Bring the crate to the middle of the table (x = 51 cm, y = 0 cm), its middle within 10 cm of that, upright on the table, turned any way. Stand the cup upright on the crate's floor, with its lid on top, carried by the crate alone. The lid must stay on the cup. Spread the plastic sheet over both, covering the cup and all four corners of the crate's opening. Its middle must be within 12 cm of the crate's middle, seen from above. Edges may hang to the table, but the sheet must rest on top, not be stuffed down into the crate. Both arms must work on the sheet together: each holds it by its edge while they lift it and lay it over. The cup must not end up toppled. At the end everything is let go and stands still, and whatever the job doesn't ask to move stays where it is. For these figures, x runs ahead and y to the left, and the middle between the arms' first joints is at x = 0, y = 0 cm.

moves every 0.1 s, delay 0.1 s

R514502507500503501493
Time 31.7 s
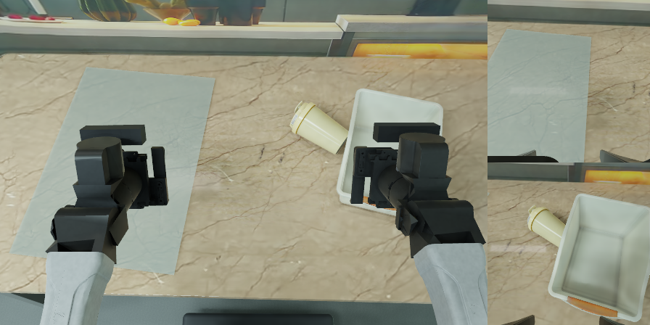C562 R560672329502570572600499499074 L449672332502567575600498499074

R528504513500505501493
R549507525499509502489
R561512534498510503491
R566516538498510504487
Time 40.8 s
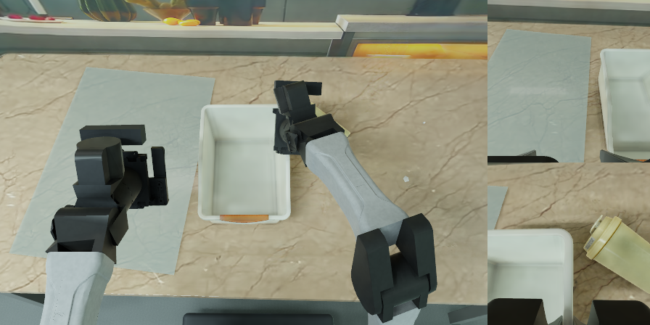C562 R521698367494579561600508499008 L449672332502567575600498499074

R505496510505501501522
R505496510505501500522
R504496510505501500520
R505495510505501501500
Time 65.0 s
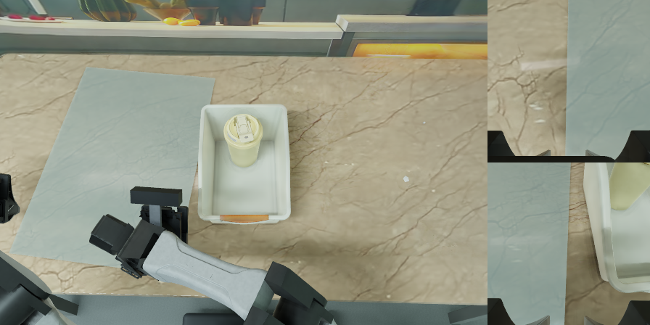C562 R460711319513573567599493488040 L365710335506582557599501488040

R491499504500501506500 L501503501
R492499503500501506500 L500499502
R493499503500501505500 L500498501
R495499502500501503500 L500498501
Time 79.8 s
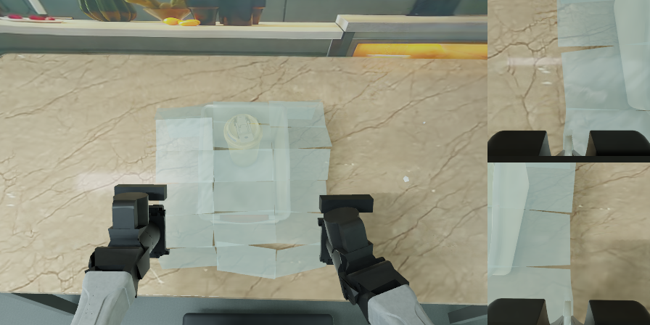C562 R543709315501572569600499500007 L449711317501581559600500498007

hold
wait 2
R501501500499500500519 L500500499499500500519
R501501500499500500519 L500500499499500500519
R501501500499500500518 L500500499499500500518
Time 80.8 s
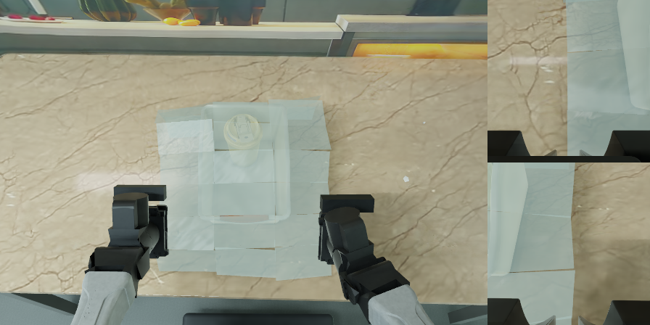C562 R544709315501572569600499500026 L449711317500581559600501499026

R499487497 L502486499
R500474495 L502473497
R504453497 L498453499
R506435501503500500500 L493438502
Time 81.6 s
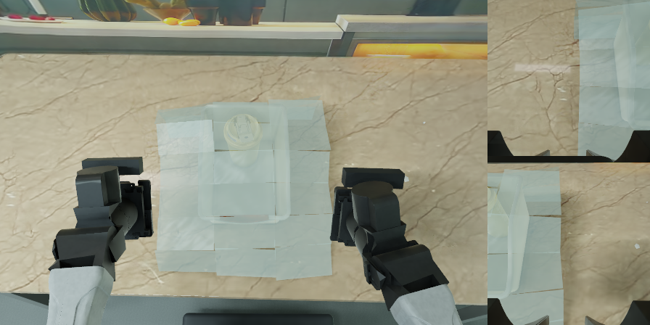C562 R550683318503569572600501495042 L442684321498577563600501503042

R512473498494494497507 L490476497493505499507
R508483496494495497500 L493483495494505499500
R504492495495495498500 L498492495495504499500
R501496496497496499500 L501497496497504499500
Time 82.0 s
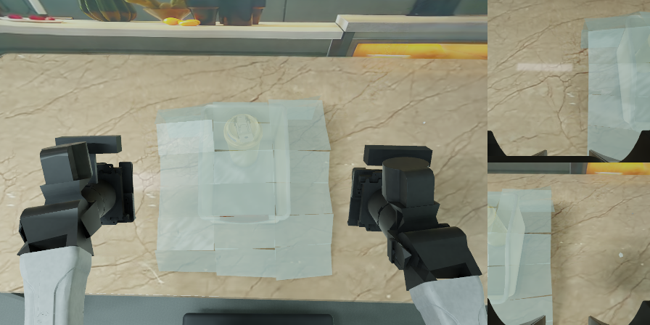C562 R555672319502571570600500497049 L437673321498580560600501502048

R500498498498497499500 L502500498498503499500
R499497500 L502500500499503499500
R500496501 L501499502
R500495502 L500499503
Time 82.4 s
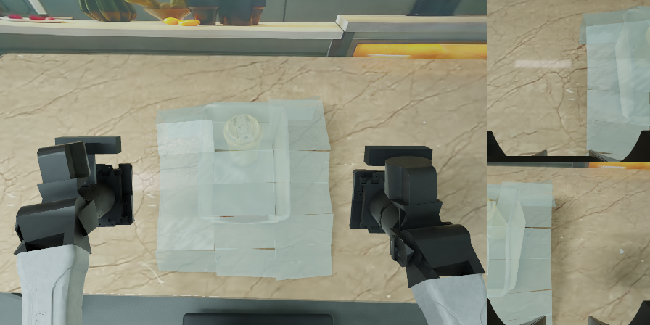C562 R555673318501573568600500498049 L438674320500581559600501500048

R500494502 L500498503
R500496502 L500497503
R500498501 L500498502
hold
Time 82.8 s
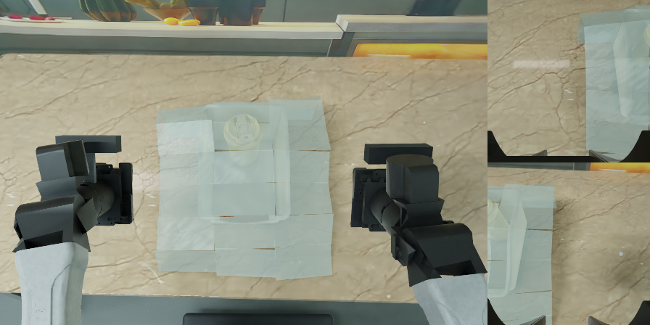C562 R555672318501573569600499500049 L438673321501581559600500498048

hold
hold
hold
hold
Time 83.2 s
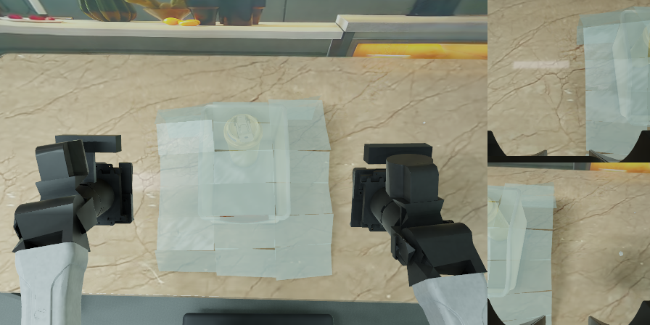C562 R555672318501573569600499500049 L438673321501581559600500498048

hold
hold
hold
hold
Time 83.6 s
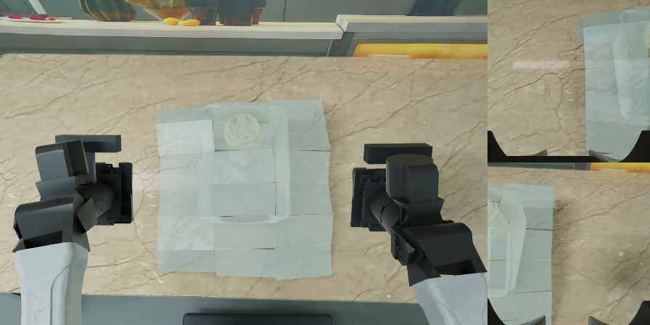C562 R555672318501573569600499500049 L438673321501581559600500498048

hold
hold
hold
hold
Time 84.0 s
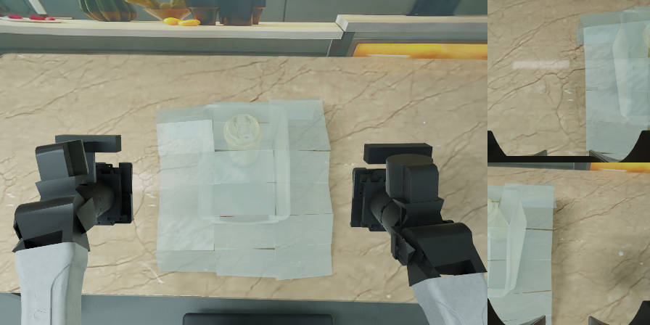C562 R555672318501573569600499500049 L438673321501581559600500498048

done
